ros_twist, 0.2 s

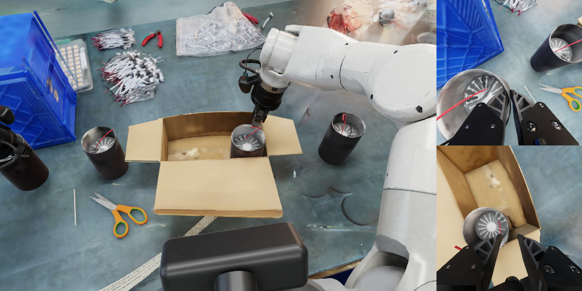R 535 -170 185, 8 15 -99, 89 -46 0, 31. L 506 471 183, 31 -11 -95, -39 -92 -2, 4. Camera -4 21 849, 57 -8 -82, -14 -99 0

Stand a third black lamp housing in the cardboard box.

right_twist: {linear: {x: -0.014, y: -0.117, z: 0.133}, angular: {x: -0.06, y: 0.03, z: -0.03}}
right_gripper: {position: 0.032}
left_twist: {linear: {x: 0.063, y: -0.151, z: 0.148}, angular: {x: 0.07, y: -0.03, z: -0.44}}
left_gripper: {position: 0.000}
